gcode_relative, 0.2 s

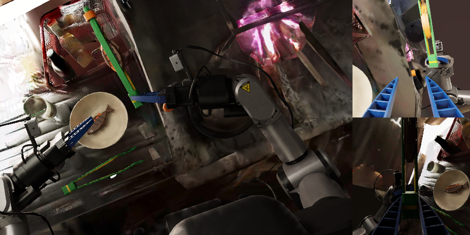R 420 37 223, 31 93 -17, 35 -28 -90, 28. L 411 187 168, 41 -91 -2, -42 -20 89, 51. Camera 183 9 1001, 19 -7 -98, -32 -95 0

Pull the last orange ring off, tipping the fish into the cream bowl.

T1 G91 G1 X4.2 Y30.8 Z1.0 A3.5 B1.3 C2.2 S0.0
T2 G91 G1 X19.6 Y-19.2 Z27.1 A-11.8 B3.0 C0.0 S51.3
